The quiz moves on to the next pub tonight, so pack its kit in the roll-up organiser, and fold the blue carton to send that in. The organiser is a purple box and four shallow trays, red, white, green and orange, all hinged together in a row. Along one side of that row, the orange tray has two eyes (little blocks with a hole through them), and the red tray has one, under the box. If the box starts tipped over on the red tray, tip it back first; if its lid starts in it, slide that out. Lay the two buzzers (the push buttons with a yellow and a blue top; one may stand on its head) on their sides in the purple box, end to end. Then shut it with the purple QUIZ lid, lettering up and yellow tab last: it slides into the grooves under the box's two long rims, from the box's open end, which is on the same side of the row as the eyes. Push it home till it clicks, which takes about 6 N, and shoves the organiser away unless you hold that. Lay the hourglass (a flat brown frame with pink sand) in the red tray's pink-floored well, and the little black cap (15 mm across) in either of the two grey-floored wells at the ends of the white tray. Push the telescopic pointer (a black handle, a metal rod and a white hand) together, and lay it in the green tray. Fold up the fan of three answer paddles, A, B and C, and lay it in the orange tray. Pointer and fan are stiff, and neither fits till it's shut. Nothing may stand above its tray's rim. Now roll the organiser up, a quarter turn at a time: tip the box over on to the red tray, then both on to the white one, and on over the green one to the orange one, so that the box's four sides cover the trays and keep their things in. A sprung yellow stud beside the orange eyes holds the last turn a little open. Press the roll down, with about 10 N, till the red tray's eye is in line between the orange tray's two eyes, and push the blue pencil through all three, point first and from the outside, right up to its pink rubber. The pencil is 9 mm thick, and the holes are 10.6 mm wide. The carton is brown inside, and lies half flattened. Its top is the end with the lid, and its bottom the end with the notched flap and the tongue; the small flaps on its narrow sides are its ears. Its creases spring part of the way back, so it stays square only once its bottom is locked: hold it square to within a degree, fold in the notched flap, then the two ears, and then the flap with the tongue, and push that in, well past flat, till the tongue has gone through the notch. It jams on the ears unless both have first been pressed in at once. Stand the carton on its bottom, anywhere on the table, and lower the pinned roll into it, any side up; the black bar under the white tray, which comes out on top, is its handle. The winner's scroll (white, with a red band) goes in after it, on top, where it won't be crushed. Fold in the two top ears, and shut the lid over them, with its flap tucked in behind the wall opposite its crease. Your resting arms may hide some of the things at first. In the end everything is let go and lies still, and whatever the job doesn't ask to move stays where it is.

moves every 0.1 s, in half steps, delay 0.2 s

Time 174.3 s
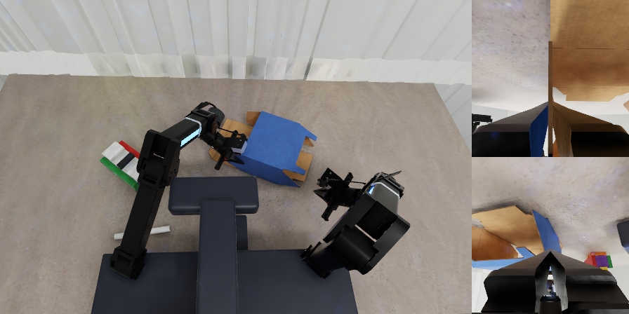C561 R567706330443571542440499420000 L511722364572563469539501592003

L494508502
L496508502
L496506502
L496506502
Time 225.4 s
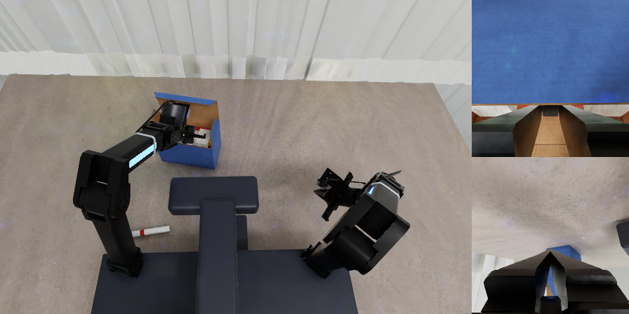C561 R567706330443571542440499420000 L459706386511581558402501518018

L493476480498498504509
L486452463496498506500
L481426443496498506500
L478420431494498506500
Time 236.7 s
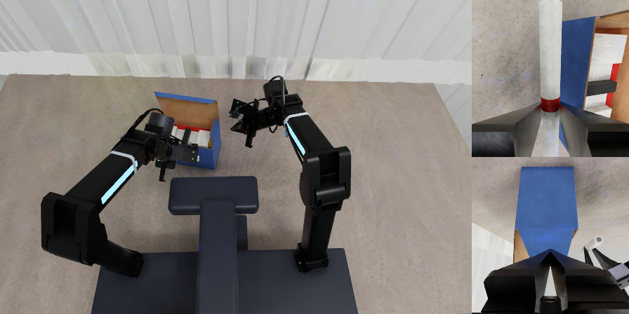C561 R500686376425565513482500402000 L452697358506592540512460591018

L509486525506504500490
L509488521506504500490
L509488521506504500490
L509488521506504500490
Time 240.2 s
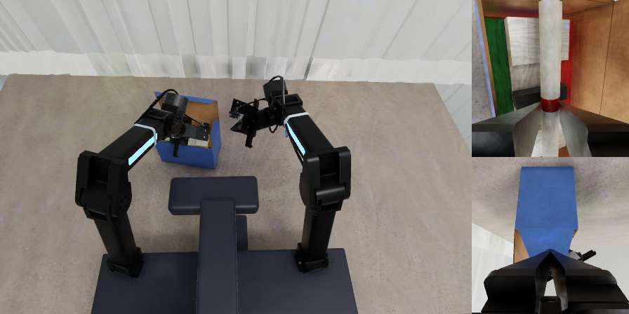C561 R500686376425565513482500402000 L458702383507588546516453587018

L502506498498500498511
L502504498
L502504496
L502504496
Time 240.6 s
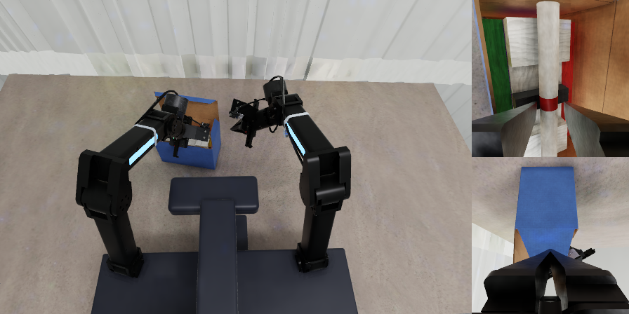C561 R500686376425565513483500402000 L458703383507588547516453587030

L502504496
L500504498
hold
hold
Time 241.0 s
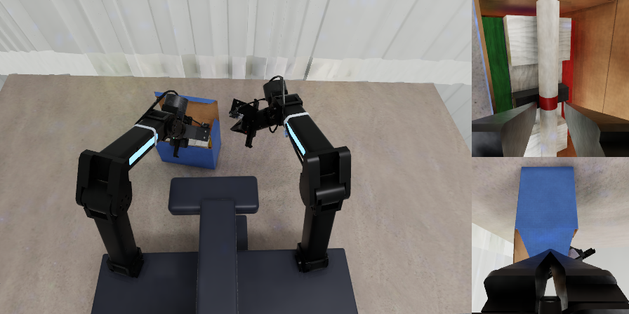C561 R500686376425565513483500402000 L459703383508588546516453587030

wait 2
L497474484
L496448470
L494414464
L496396466
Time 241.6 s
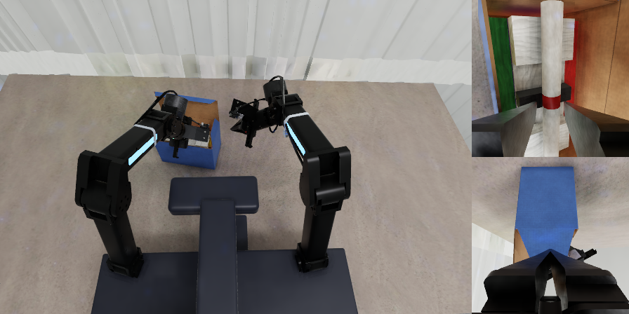C561 R500686376425565513483500402000 L458701381507589545515454587030

L479406477500506494500
L463424486499510488500
L429458508499520476489
L410478525502526466489
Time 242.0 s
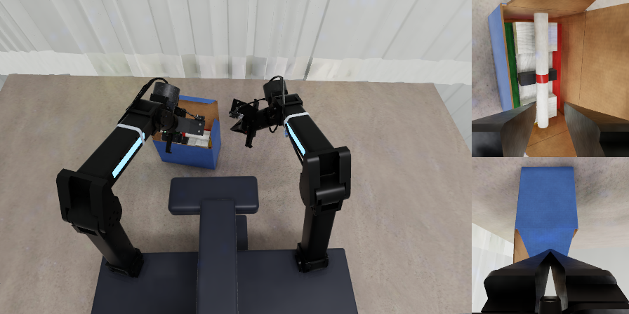C561 R500686376425565513483500402000 L455682376512588546515453587030

L402492534506528464484
L408498537508528466489
L420516537510526471485
L424534538510522473491
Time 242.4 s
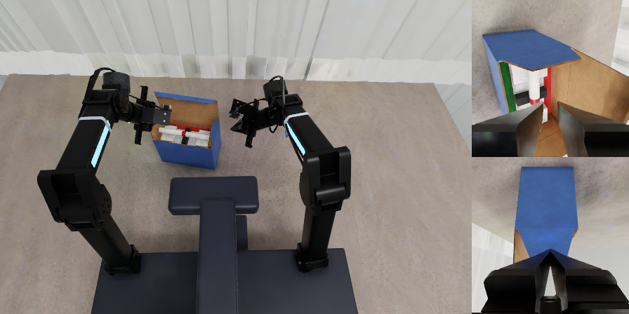C561 R500686376425565513483500402000 L437680382533583545513449585012

L459526522507516484500
L490506507504510494500
L512488501504508498500
L508492500
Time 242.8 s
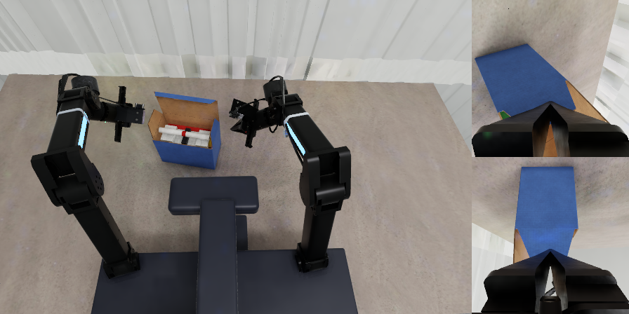C561 R500686376425565513483500402000 L424686387549575544513444582000

L504496498
L502498498
hold
hold
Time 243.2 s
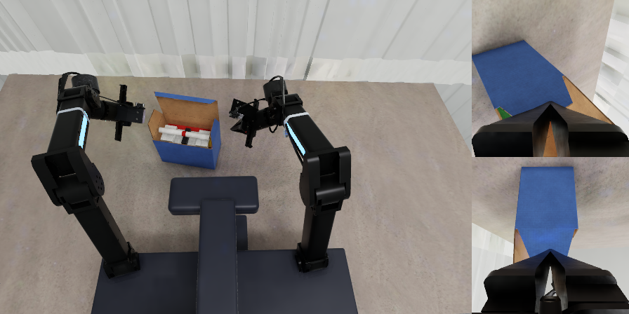C561 R500686376425565513483500402000 L425685388550575544515443581000

R484510503 L504522500
R470520506 L508544498
R461528508 L506536500
R461530508 L502512504
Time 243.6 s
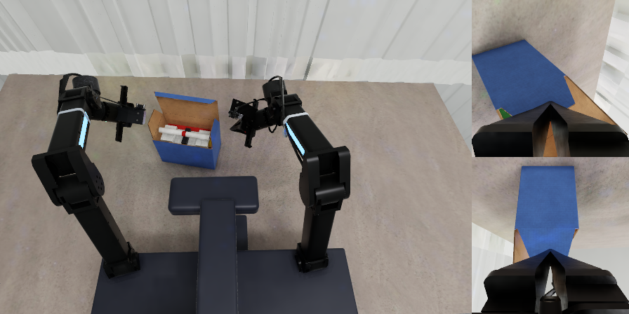C561 R498686376425565513483501401000 L426687387551575543515443581000

R457510511 L520490501
R449492513 L542482495
R443488513 L557486491
R443498513 L554496493
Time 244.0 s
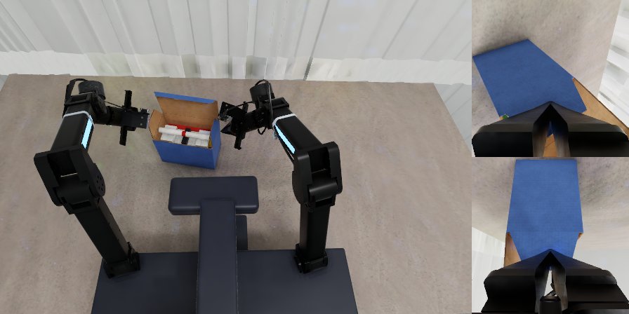C561 R490690377425565513483500401000 L429690387551574543515443581000

R449520513 L553516493
R449530513 L552526495
R457542511 L542540497
R465550512 L532546498
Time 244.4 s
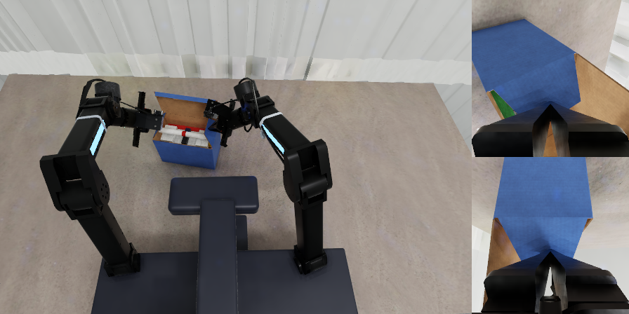C561 R480691379425565513483500401000 L439690385551575543516443581000

R481534509 L516532501
R494518504 L506512502
R500506502 L498504502
R500506502 L496504500
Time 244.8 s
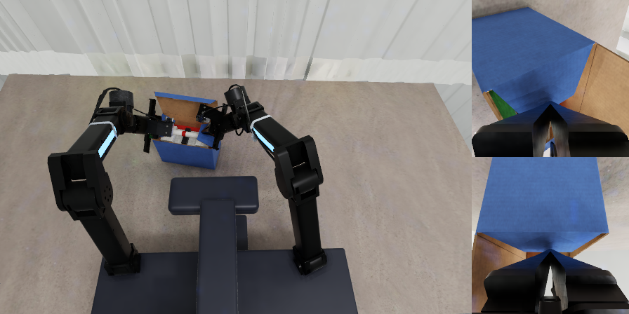C561 R474697380425564513483500401000 L445696384551574543515442580000

R514468499 L498466498502496502500
R526432496 L500426496504496502500
R540416508503500510514 L520428475520494503500
R547422525509498521509 L535456456536492504500
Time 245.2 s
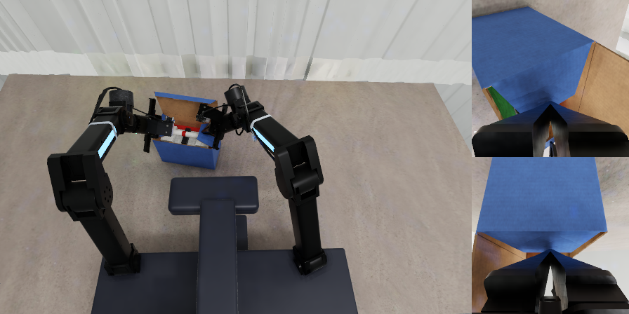C561 R475695380425565513483499402000 L445693384551574544515442580000

R552448537508496529515 L545486447546492507500
R552456541512496533508 L545486453554488507500
R549456547516494537516 L545480455558488505500
R549460549516494537511 L545476455560486504500
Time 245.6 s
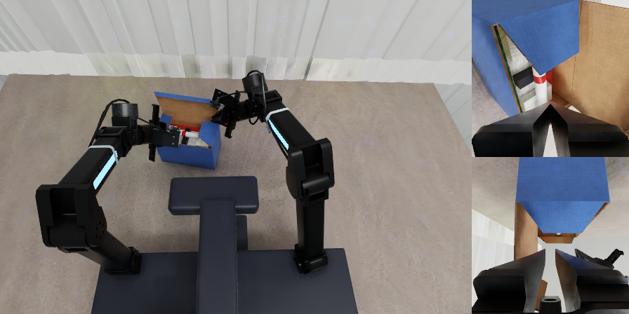C561 R486681386417553517482502402017 L454688372547563562516426565000

R528476530509496523507 L543474454560486504500
R507484510505496510500 L543472452562486504500
R492488496502496504500 L524472475542488501500
R494494496 L502470500522490497500
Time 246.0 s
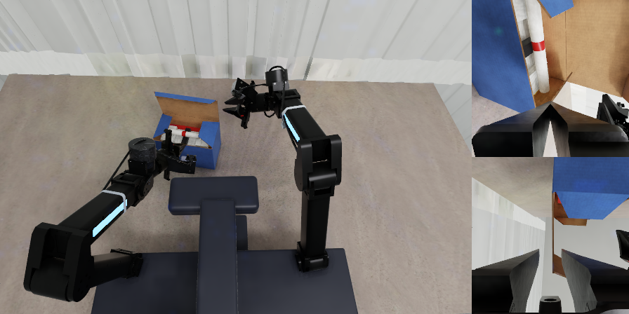C561 R493678393410539519481506402028 L463688361543545579517411542000

R498496498 L491474512510492497500
R498496498 L494484506506494498500
L496486506506496498500
L496486506506496498500
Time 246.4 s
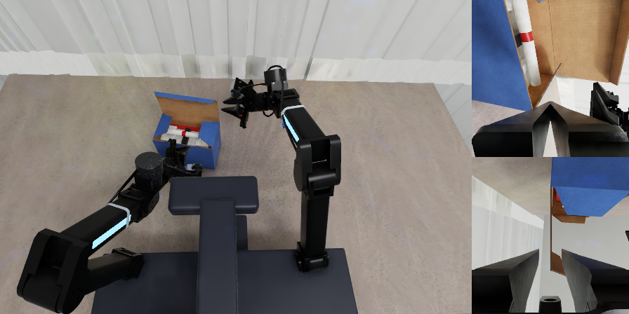C561 R492677393409538518483506402028 L465686359540535585516406531000

L496490504
L496494502
hold
hold
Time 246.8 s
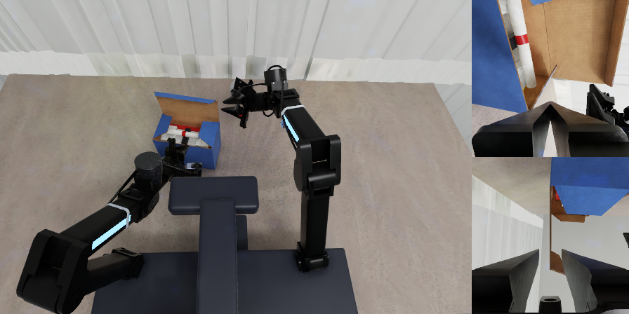C561 R492676393409538518483506402028 L465685360539533586515406529000

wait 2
R488506503
R474510506
R463516508
R461520510500500500500
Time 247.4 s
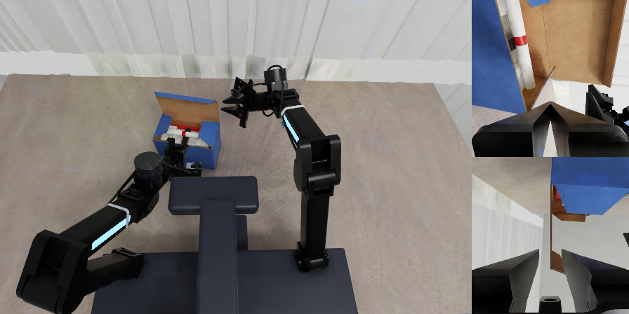C561 R491676393409537518483506402028 L464684360539533586515406529000

R465516514
R467516514
R479512511502504498472
R493506510502504498472
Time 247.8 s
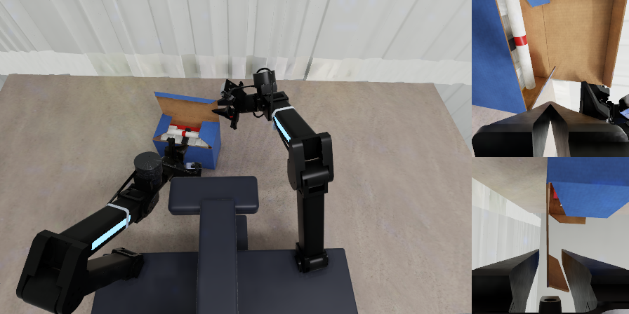C561 R483680394408537516485505401028 L464684360539533586515406529000

R500504506500502498485
R502504502
R502506502
R502506502
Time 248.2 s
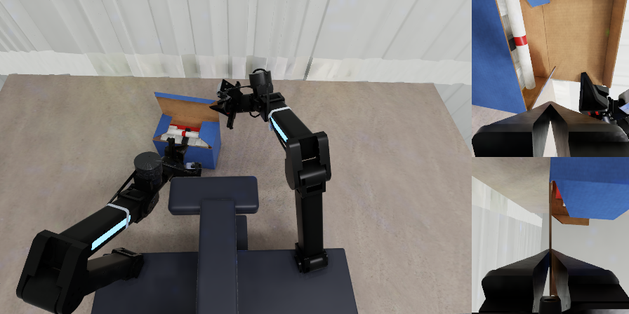C561 R482680394409537517484506401003 L464684360539533586515406529000

R498506492516502495498
R497510482532502494498
R497512476541502490498
R497512478543502491498
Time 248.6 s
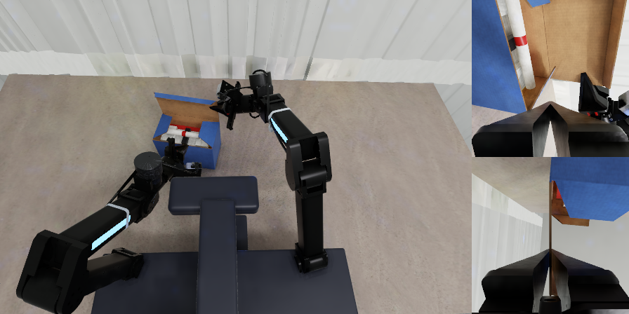C561 R482680393409536519484512402003 L464684360539533586515406529000

R497514478543502491498
R499516478543502491498
R499518480543502491498
R497520480543502491498
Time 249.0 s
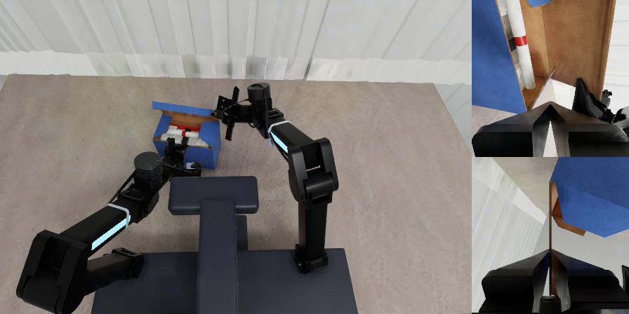C561 R481681388410533529485539409003 L464684360539533586515406529000

R497522480543502491498
R499524482545502491498
R501524484545504491498
R501526486543504491498
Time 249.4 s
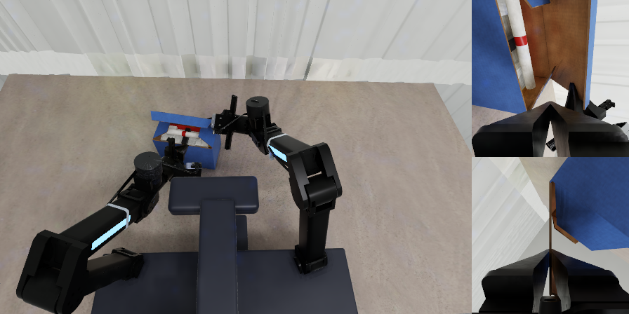C561 R480684384412528537487563423003 L464684360539533586515406529000

R501526488539504490498
R500524492535504492498
R502520494528504494498
R504514498516504495498
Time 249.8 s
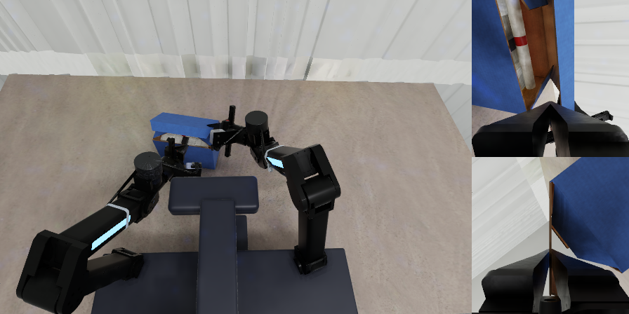C561 R479688381413521544490581442003 L464684360539533586515406529000

R502514498514504495498
R502516496518504495498
R502520496524504493498
R502518498520504495498
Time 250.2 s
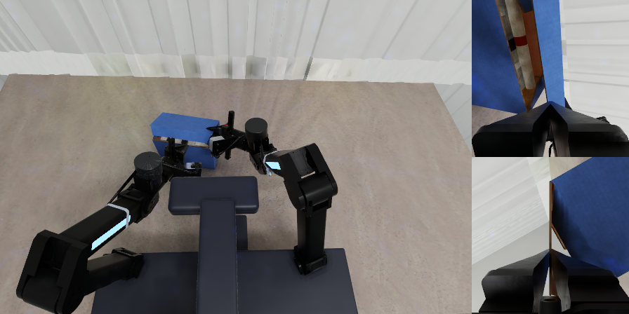C561 R479690379413516547492589455003 L464684360539533586515406529000

R504512500512504497498
R504508502504504498498
R504506502
R504504502
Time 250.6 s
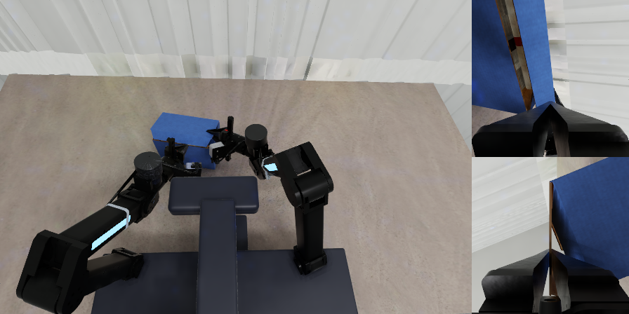C561 R479692378413513548494593463003 L464684360539533586515406529000

R504506502
R504506502
R502504502
R502504502
R504504502
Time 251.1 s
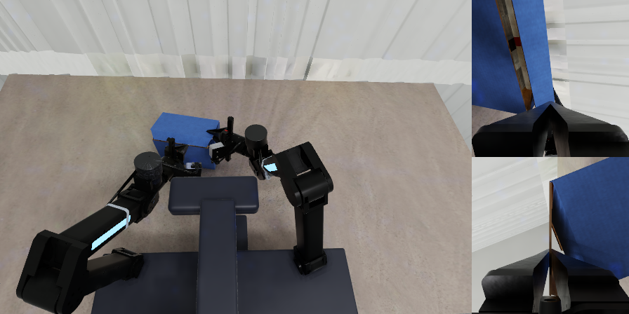C561 R479692378413513548494593463003 L464684360539533586515406529000

R504504504
R502504502
R502504502
hold
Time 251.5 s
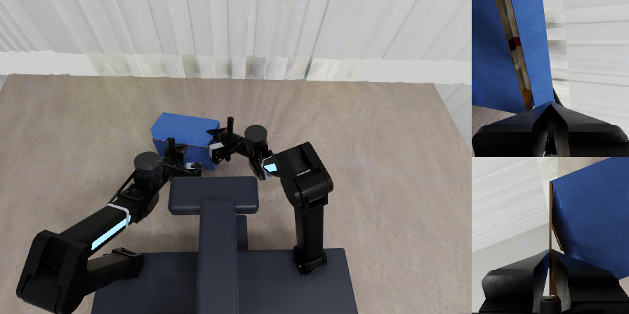C561 R479692378414513549494593464003 L464684360539533586515406529000

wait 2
L501510510500504500500
L501522520500508500500
L503526524500512500500
L507520524502514498500
L509512521504512498500
L509508515504508500500
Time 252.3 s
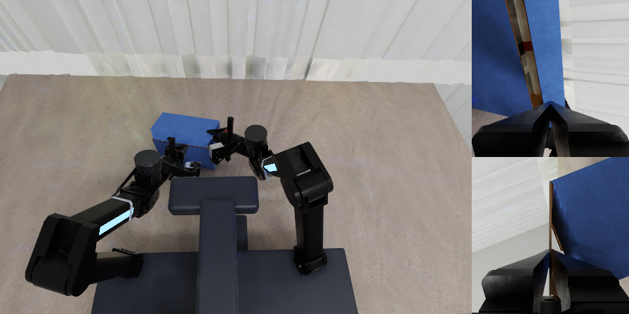C561 R479692378414513549494593464003 L464689363541534584516406530000

L507508510
L505512510
R500500498 L505516512
R498500494 L505518512
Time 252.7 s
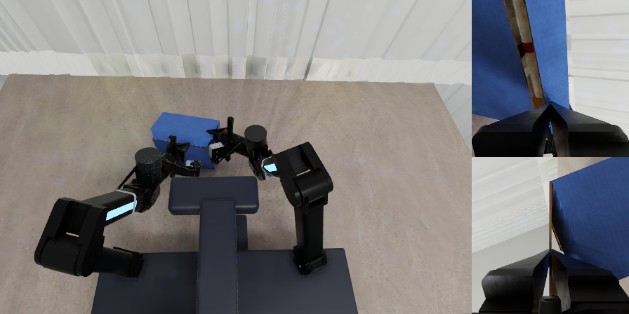C561 R479692379414513550493593464003 L464691366544532584517405528000

R496500492 L504516506
R497500490 L504514506
R497500488 L503514510
R497500488 L503514510
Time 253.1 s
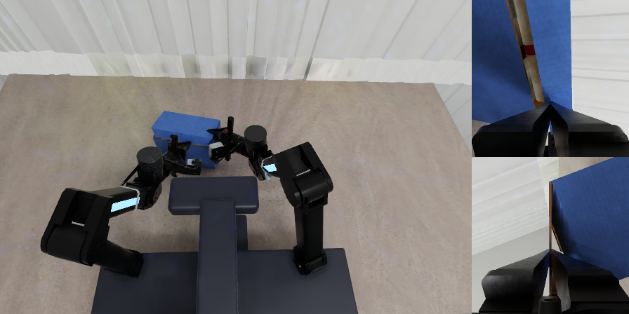C561 R480692379415513551493593464003 L465693368545531584516405527000

R495500486498494500498 L503512510
R493500482498492500498 L503512512
R491500481498492500498 L501510512
R489500481498490502498 L500510508
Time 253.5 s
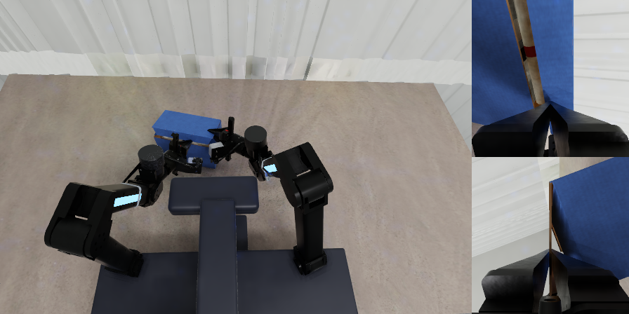C561 R480692380416513553493593465003 L466693370546531583516405527000

R489500481498490502498 L500508504
R489500481498488502498 L498508502
R489500481498488502498 L498508502
R489500481498488502498 L498508502
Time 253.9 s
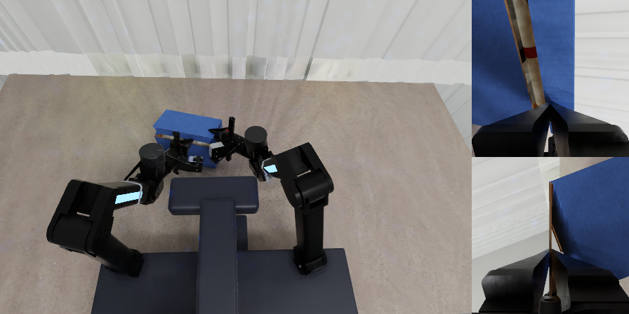C561 R481692380417513554492593465003 L466694371546531583516405527000

R489500481498488502498 L498508502
R489500481498490500498 L498508502
R489500483498490500498 L498508502
R489506481504490498498 L498516502
R489510479512490499498 L498522504
R489514479516490497498 L496518502
R487514481518490497498 L496508502
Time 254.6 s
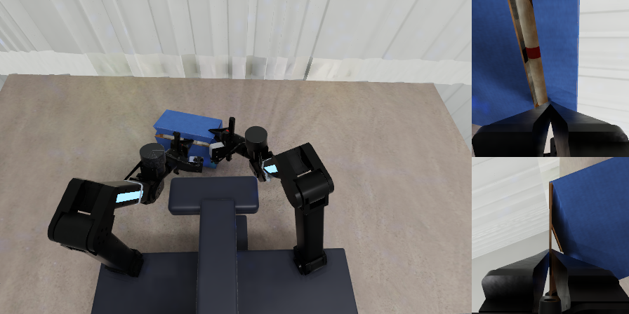C561 R481692379417513554493594466003 L466695371546532582517405528000

R487514483516490495498 L498496502
R487514483516490495498 L500492504
R487518481514490493498 L498492504
R487520481517492491498 L500492504
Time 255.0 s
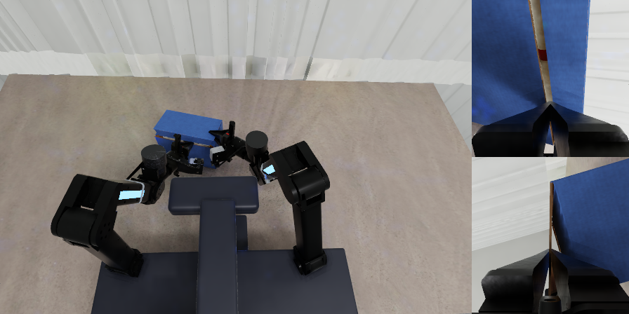C561 R481693379417508554493596475003 L466698371546535582517406530000

R487524481515492491497 L498492504
R487526483513492491497 L498492502
R487526483507492490497 L498492500
R487526483503492490496 L498492496
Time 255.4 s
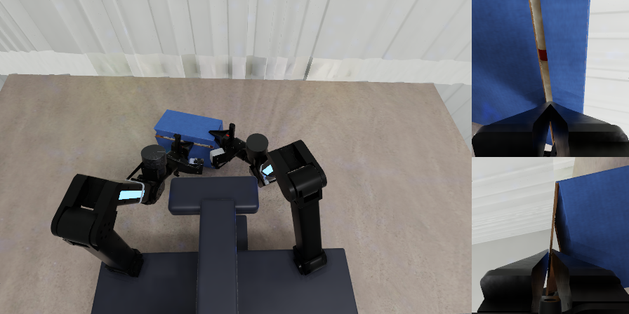C561 R481693379417504555493598482005 L466698371546534582517406530000

R487526483501492490496 L496494492
R487524483500492492496 L497494488
R487516485500492496500 L498494492
R489506487500492498500 L500502494
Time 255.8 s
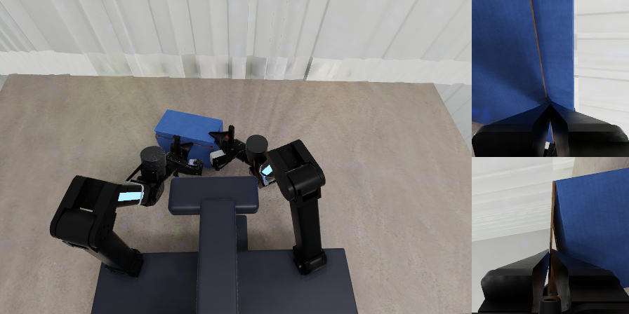C561 R481696378417506555497599484003 L465697370545532583517405527000

R489504487498492498500 L500510492
R489506487498492498498 L500512492
R489506487498492500498 L502512492
R489506487498492500498 L502512492
R489504487498492500498 L502510494
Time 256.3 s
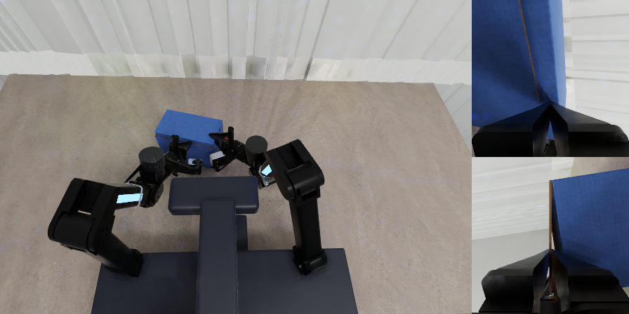C561 R481696378417506555497599485003 L465696370544531584517405526000

R489504487498492500498 L504508496
R489504487498492500498 L504504496
R489504487498492500498 L502502498
R489504487498492500498
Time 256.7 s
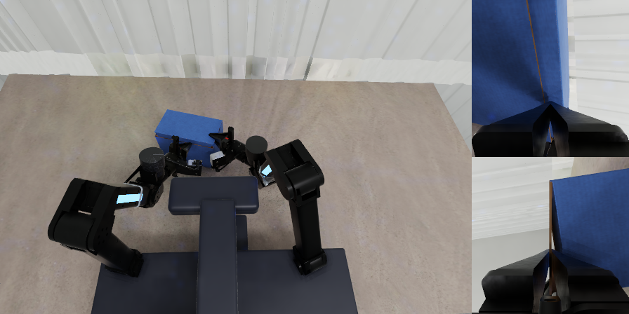C561 R481696378417506555497599485003 L465697369544533583517405528000

R489504489498492500498
R489504487498492500498
R489504487498492500498
R491504489498492500498 L494484494494504504500
R489504487498492500498 L487468487488508507500
R489504487498492500498 L482464501483508511500
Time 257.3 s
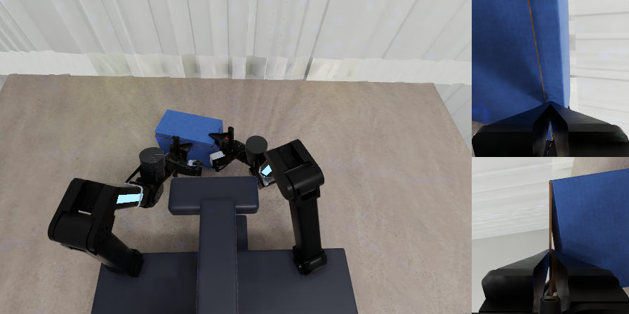C561 R481696378417506555497599485003 L465696369545534582518406529000

R489504487498492500498 L479478515479504513500
R489504487498492500498 L476502533479502511500
R489504487498492500498 L477516545483502509500
R492504492498494500514 L486518531492502506500
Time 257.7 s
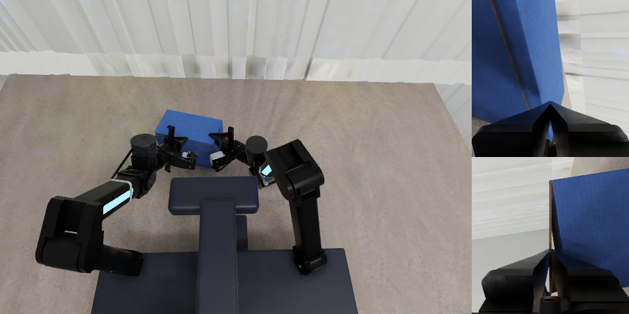C561 R481696378417506555497599485003 L461690372545544577524410537000

R496502494498496500507 L497508510
R500498498500500500509
R504504502498502500505
R504502502498502500505 L502506502498500502500
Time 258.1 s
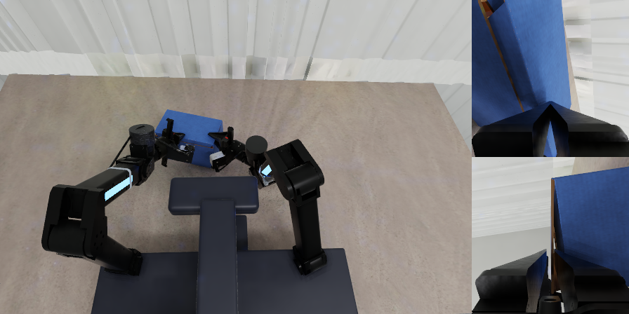C561 R480695377416505554497599486009 L459693376544549575526413541000

R504506502 L502516502496500504500
R523506491 L502522500494500506500
R539504480 L498524502496500506500
R554500475 L496532500492498506500
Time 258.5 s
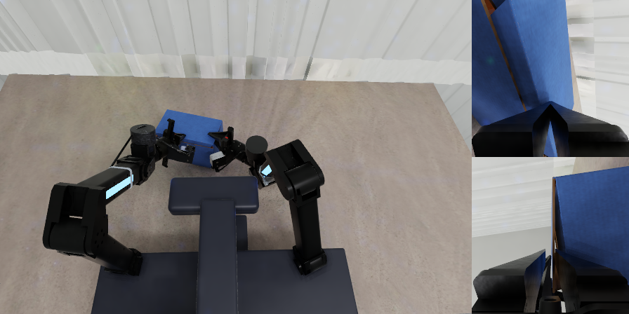C561 R481695377416505553497599486012 L459694376545550574526413542000

R555496481500508500500 L496536498490498505500
R540490496502508502500 L496528496492498506500
R536474504508508502500 L496524496494498506500
R536456508514510505500 L494524496494498506500
